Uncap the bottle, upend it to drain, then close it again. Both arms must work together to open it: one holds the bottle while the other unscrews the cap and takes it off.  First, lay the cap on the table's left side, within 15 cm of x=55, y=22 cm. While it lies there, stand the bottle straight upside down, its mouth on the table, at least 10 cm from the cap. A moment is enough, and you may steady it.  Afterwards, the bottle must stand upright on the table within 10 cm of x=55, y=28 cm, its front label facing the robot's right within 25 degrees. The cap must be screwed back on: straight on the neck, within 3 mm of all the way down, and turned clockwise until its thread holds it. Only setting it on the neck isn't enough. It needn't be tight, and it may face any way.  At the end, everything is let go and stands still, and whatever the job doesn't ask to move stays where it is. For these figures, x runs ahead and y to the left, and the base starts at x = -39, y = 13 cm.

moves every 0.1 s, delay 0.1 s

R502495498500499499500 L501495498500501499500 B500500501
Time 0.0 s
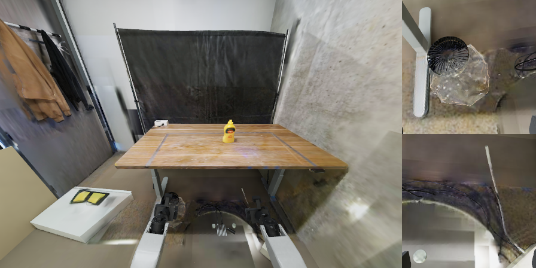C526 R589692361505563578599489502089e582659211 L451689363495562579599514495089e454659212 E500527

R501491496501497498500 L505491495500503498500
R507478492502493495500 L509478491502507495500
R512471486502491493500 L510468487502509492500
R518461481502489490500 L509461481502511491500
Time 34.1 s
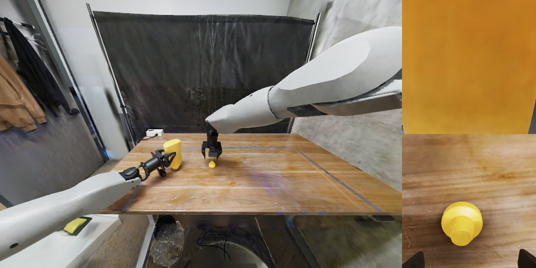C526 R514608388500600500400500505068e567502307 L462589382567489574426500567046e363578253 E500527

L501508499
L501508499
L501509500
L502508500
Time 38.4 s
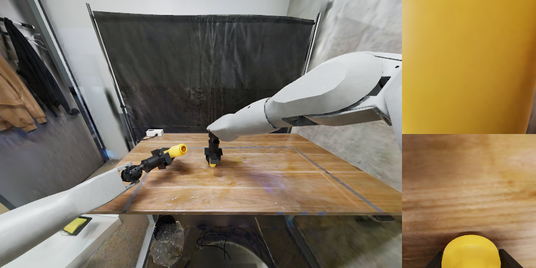C526 R517619388500600499400500504040e568508310 L462591382560508579542581460046e364583251 E500527

R500489500 L500496501481498478490
R501493499 L500497501485499482490
R501489500 L499497501482499478490e503509499
R500492500 L500498501484499483490
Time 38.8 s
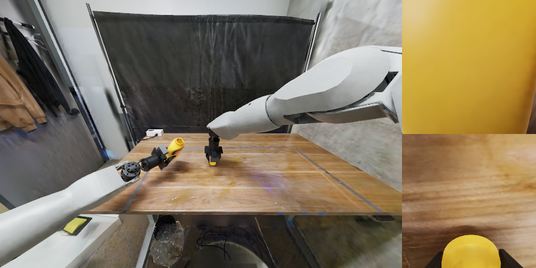C526 R517616388500600499400500505040e568506309 L462590381562510578563553443046e364584251 E500527

R498487499 L503504500492496491490
R497483498 L505509498496494496490
R495477499500499500490 L509508497497490493490
R494474499500498500490 L512512496496487491490
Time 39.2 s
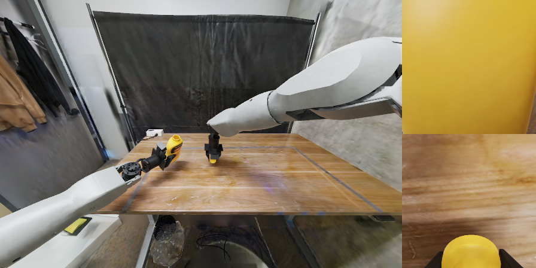C526 R517611388501600499400501505040e568503308 L461592382557510581574537444046e365588250 E500527

R493474498 L515515495495486490490
R492474498501498501490 L516516494495487490490
R492474499e507492496 L516514495496487490490
R493474498500498500490e508494497 L515513495496486490490
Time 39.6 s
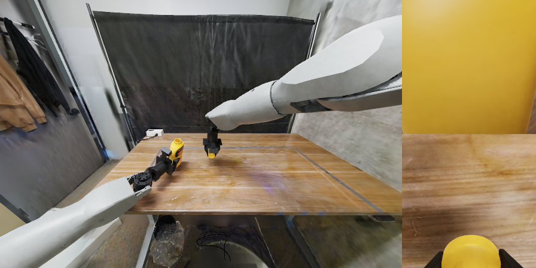C526 R515602387501600499400501503040e567499306 L464598381542509590587524457046e368594251 E500527

R495476499499498501490 L516512495495486490490
R498476500 L517512495495486490490
R490473498501499500490 L515512496496488491490e526536506
R482469496501498500490 L514512496497489491490e527535503
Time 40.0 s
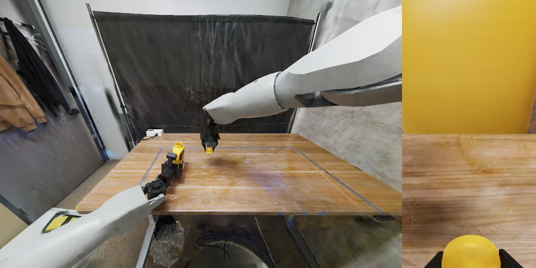C526 R511592386501600498400501499040e568496304 L469605380520511597597508479046e376606254 E500527

R474469494501497501490e496496497 L510514497498494495490
R469473492500497501490e496500500 L509511498
R475479493 L504511498498501500490
R482482496500499499490 L499512499e505510494
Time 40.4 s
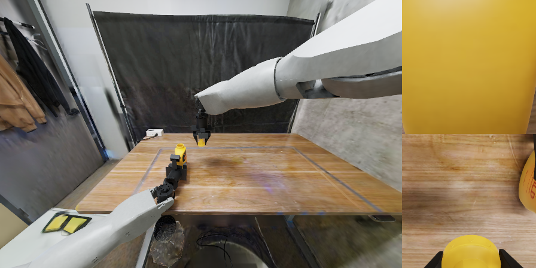C526 R499579383499600499400499495040e565493302 L472606379513509599599501487046e383614255 E500527

R476480494 L499514499e506511493
R471479492500497500490e492504502 L500516499497499500490
R466477491501497501490e493507504 L500515499496500500490
R468483493 L500514499496500501490
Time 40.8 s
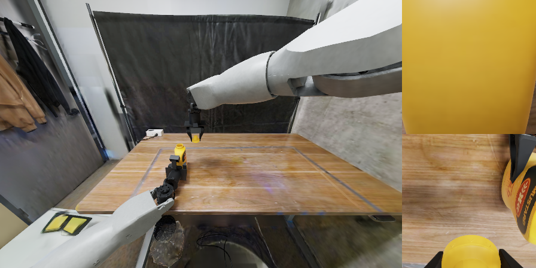C526 R489571380501600500400501492040e560493302 L472606379513507599599500487046e384617254 E500527

R481490497500500499490 L500515499496500501490
R479495495 L499515499496500501490
R477499492e492511506 L500515499496501501490
R479499493e495512507 L500514499496501501490e505509494
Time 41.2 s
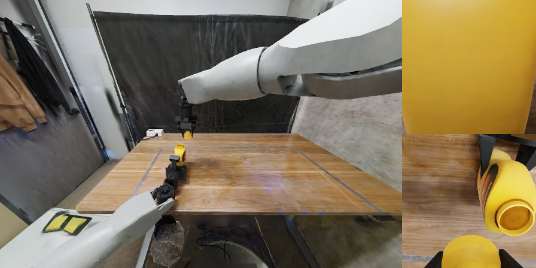C526 R481566379501600501400501492040e556494302 L472607379513507599599500487046e384617254 E500527

R486502496 L499514499496500501490e506510493
R498503501 L500515498496499501490
R495502500 L500514499496500501490
R493503499 L500514499496501501490
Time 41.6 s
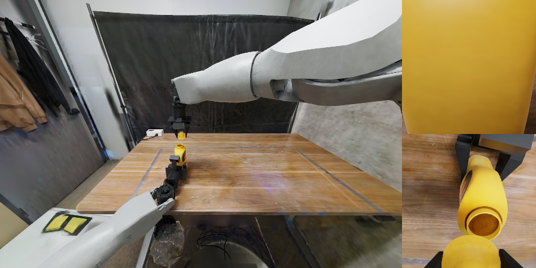C526 R475566377500600500400500491040e554497304 L472607379513507599599500487046e385619253 E500527

R492503498e498507504 L500513499496501501490
R493504497e499508505 L500513498496500501490
R494505498 L500513498496500501490e505509494
R497504499 L500513499496501501490e506510493
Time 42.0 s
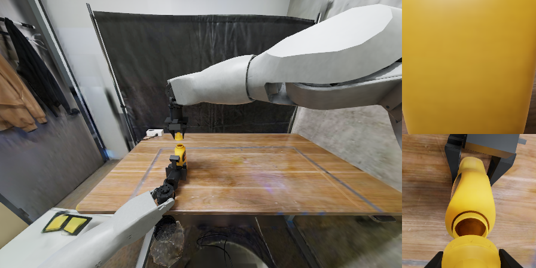C526 R471567376501600500400501491040e553499304 L472607379513507599599500487046e385619253 E500527

R499503500 L500514498496501501490
R500503500 L500513498496501501490
L500513499496500502490
L500513499496500501490
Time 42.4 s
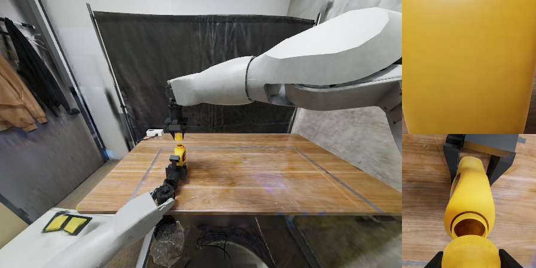C526 R471567376500600500400500491040e552500305 L472607379513507599599500487046e387621252 E500527

L500513499496501501490
L500513498496501501490
L500513499496500501490
L500513499496500501490
L500513498496501501490
L500513499496501501490
R500503501 L500513499496501501490
R500505501 L500513499496501501490
R500507501 L500513499496500501490
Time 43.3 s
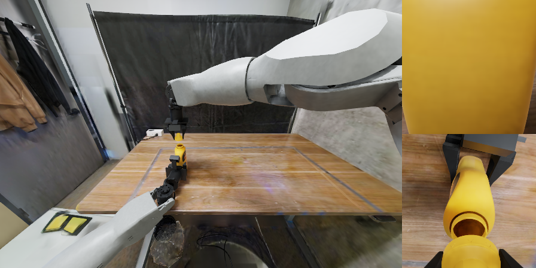C526 R471568376500600500400500492040e552500305 L472607379513507599599500487046e387621252 E500527

R500508502 L500513499496500501490
R500507502 L500513499496501501490
R500507501 L500513498496501501490
R500507501 L499513499496500501490
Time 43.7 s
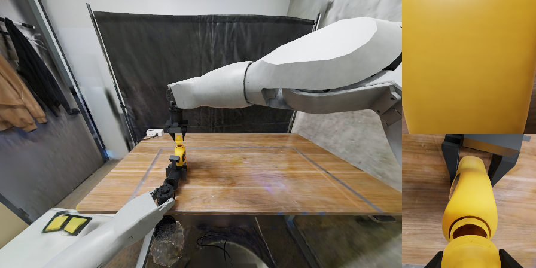C526 R471571377500600500400500491040e552501306 L472607379513507599599500487046e387621252 E500527

R500505502 L500513499496500501490
R500506501 L500513498496501501490
R500507500 L500513498496501501490
R500506500 L500513499496501501490
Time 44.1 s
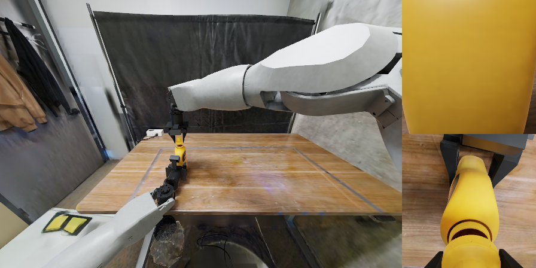C526 R471574377500600500400500492040e552502306 L472607379513507599599500487046e387621252 E500527

R500507500 L500513499496501501490
R500507500 L500513498496501501490
R500507499 L500513499496501501490
R500507499 L500513499496500501490
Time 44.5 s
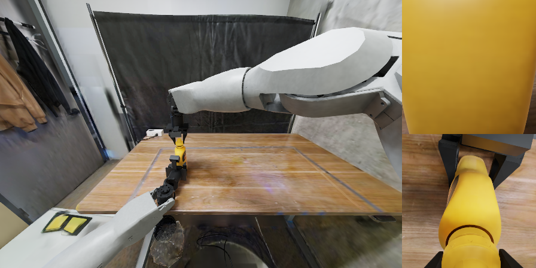C526 R471576377500600500400500492040e552503306 L472607379513507599599500487046e387621252 E500527

R500507500 L500513498496500501490
R500507499 L500513498496501501490
R500508498 L500513499496501501490
R500509498 L500513499496501501490
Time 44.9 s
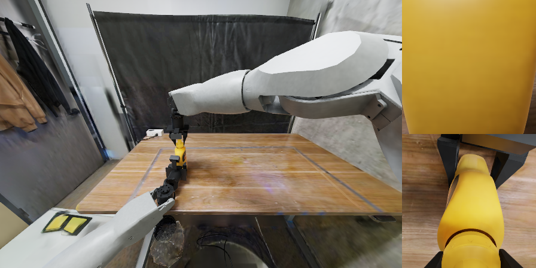C526 R471578378500600501400500492040e552504307 L472607379513507599599500487046e387621252 E500527

R500505498499509500490 L500513499496501501490
R500503498499519500490 L500513499496500501490
R499501498499533500490 L500513499496500501490
R499501498499543500490 L500513499496501501490
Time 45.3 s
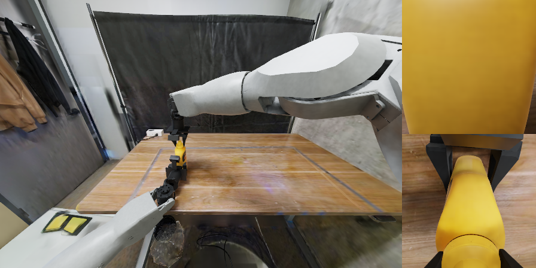C526 R472580378499600500401499513040e552504307 L472607379513507599599500487046e387621252 E500527

R499501498499550500490e488489492 L500513499496501501490
R500501498499553499490e488489492 L499513499496500501490
R499501498500549498490 L499513499496500501490
R499502497499546499490 L500513499496501501490
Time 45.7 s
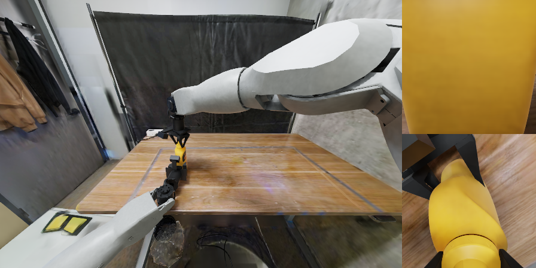C526 R472580378499600500428499570040e549501305 L472607379513507599599500487046e387621252 E500527

R500502498499537500490 L500513499496501501490
R500502498499528499490 L499513499496500501490
R500502498499519499490 L499513499496500501490
R500502498499515500490 L500513499496501501490
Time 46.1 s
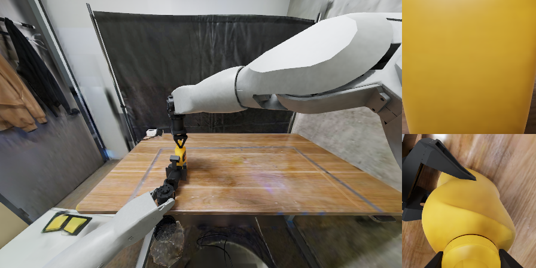C526 R472580378499600501469499595040e547500304 L472607379513507599599500487046e387621252 E500527

R500502498499514500490 L500513499496501501490
R500502498499514500490 L499513499496500501490
R500502498499514500490 L499513499496500501490
R500502498499514500490 L500513499496501501490
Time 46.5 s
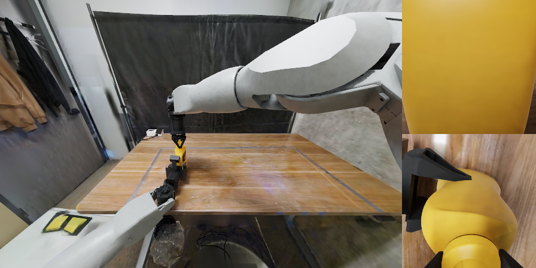C526 R472580378499600501487499599040e547500304 L472607379513507599599500487046e387621252 E500527

R500500500500500500490 L499512499496500501490
R500500500500500500490 L498512499496500501490
L499512499496500501490
L499513499496500501490
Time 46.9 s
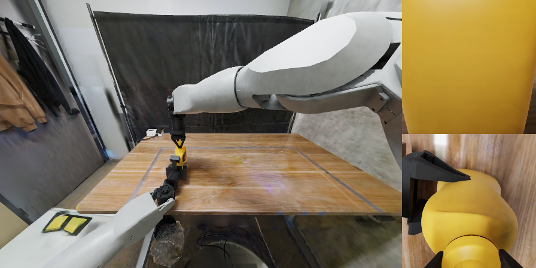C526 R472580378499600501495499600039e547500304 L472607379513507599599500487046e387621251 E500527

L499513499496500501490
L499513499496500501490
L499513499496500501490
L498512499496500501490
L499513499496500501490
L499513499496500501490
L499513499496500501490
R500500500500500500506 L499513499496500501490
L499513499496500501490
R500497500500500500532 L498512499496500501490
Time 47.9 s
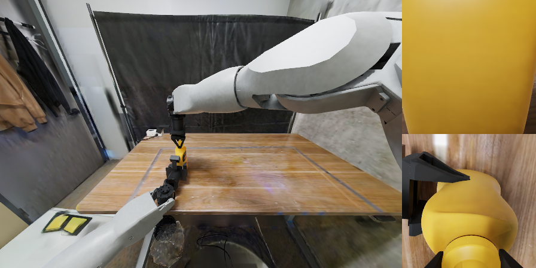C526 R472580378499600501496499600039e547500304 L472607379513507599599500487046e387621251 E500527

R500494500500500500532 L499512499496500501490
R500486500500500500522e493489492 L498512498496500501524
R500479500e493487490 L499511497496500501524e504507494
R500469501 L498509490496500501540e502507489
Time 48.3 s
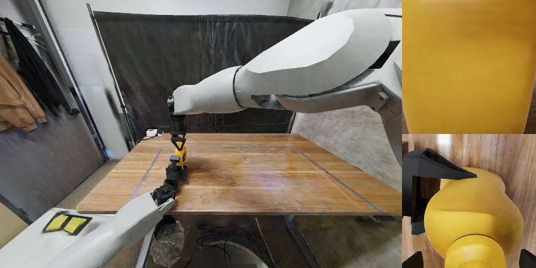C526 R473580377500600499497501600071e546499303 L472609379513509599599500487057e387622251 E500527

R500464501 L498496485499500500524
R507466501 L497483478501501500512
R511469500 L495478473
R512474500 L492476473e491498480
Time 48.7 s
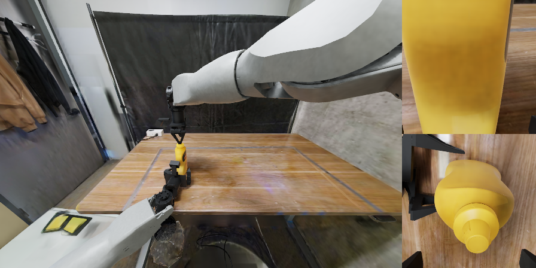C526 R474569377501600499496501600071e546494299 L472611372513514598599500486088e386623246 E500527

R511480501 L495481476e496503482
R509486500 L499486480
R505491500 L502490489
R503494501 L498485494
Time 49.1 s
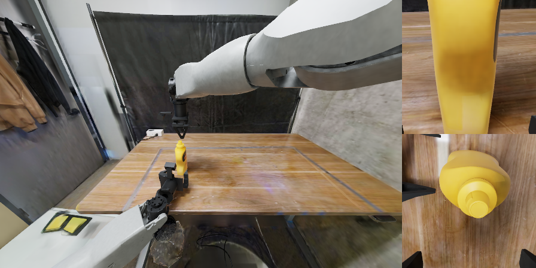C526 R477562376500600500496500600071e548490297 L470607363513513598599500487088e383623240 E500527

R502495501 L496482495e503505495
R502495501 L496482494e505507493
R502495501 L500487493
R502495501 L503490493
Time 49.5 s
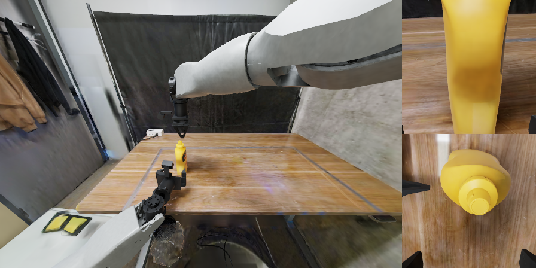C526 R477562376500600500496500600071e549489297 L468603361512513598599501488088e383623238 E500527

R502496501 L500488497
R502498501 L499486497e507508496
L497486497e509511494
L500488496
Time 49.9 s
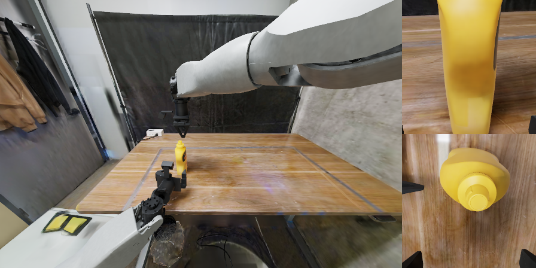C526 R478561376500600500496500600071e549489297 L468601359512513598599501487088e384625236 E500527

L503492497
L500491500
L499491501
L499490500
L499491500
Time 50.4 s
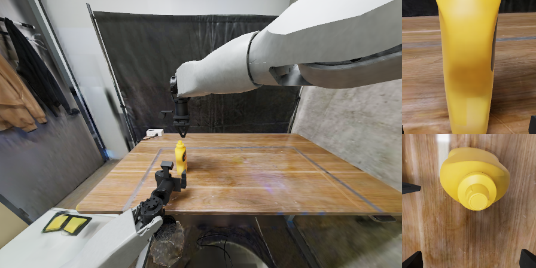C526 R478561376500600500496500600071e549489297 L469601358513514598599500487088e385626235 E500527

L500493501
L500496501
L500498500
hold
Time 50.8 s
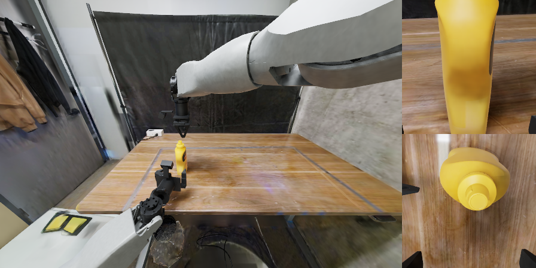C526 R478561376500600500496500600071e549489297 L469600358513513598599500487088e385626235 E500527

hold
hold
hold
hold
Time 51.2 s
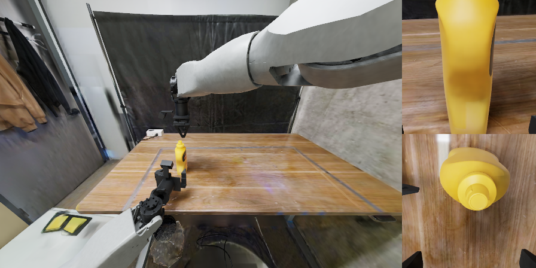C526 R478561376500600500496500600071e549489297 L469599358513513598599500487088e385626235 E500527

hold
hold
hold
hold
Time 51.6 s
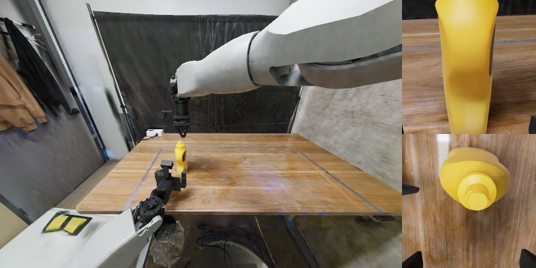C526 R478561376500600500496500600071e549489297 L469599358513513598599500487088e385626235 E500527

hold
hold
hold
hold
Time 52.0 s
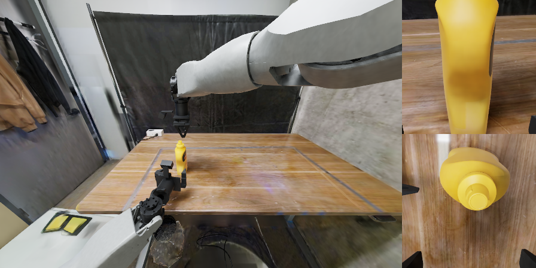C526 R478561376500600500496500600071e549489297 L469599358513513598599500487088e385626235 E500527

done
